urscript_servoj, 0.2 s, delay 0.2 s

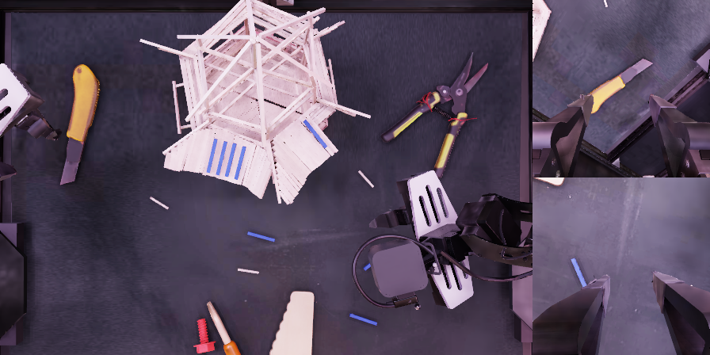R joints -23 -15 46 28 39 -61, 76 -152 115, -12 47 -88, 95 31 4, 29. L joints 46 -16 25 0 81 -85, 188 273 196, -1 -2 -100, -64 77 -1, 56. Camera 146 -8 698, 2 1 -100, -1 -100 -1
servoj([-0.4028, -0.2602, 0.7970, 0.4809, 0.6729, -1.0700]) # right
rq_move(126) # right
servoj([0.8072, -0.2802, 0.4397, 0.0052, 1.4092, -1.4915]) # left
rq_move(5) # left

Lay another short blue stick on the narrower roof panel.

servoj([-0.3449, -0.0597, 0.9112, 0.6922, 0.5890, -1.5782]) # right
rq_move(124) # right
rq_move(1) # left
